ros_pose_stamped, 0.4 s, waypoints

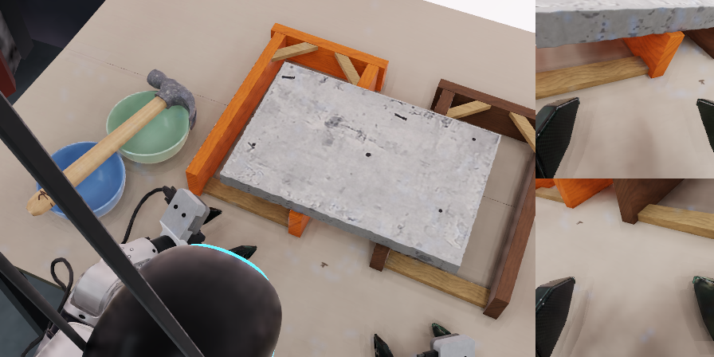R 265 -145 21, 70 65 -30, 61 -76 -21, 82. L 296 133 49, 79 -50 -36, -47 -87 18, 82. Camera -99 -105 893, 49 23 -84, 42 -91 0
right_pose: {position: {x: 0.2648, y: -0.1447, z: 0.0206}, orientation: {x: -0.779, y: -0.211, z: -0.524, w: 0.273}}
right_gripper: {position: 0.0816}
left_pose: {position: {x: 0.2959, y: 0.1335, z: 0.0493}, orientation: {x: 0.812, y: -0.152, z: 0.523, w: 0.210}}
left_gripper: {position: 0.0816}

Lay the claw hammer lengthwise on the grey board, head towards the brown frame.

left_pose: {position: {x: 0.3137, y: 0.1820, z: 0.1007}, orientation: {x: 0.870, y: -0.163, z: 0.459, w: 0.083}}
